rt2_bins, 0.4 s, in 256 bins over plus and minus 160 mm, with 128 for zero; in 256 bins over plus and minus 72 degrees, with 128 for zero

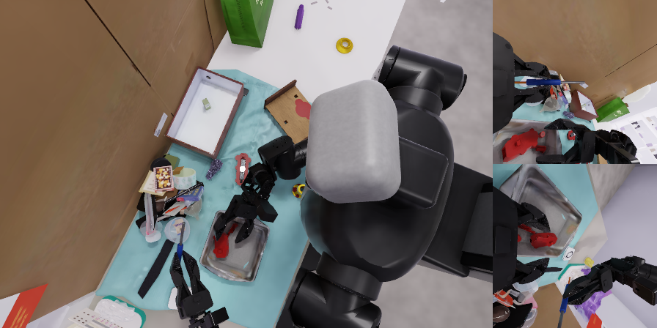R 225 242 83, 8 89 -44, 81 20 55, 68. L 328 323 193, 71 -66 -23, -65 -51 -56, 16. Camera 199 141 1059, 7 -16 -98, -91 -41 0

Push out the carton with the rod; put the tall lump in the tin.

0 129 129 129 129 128 128 61 129 127 129 128 128 128 255
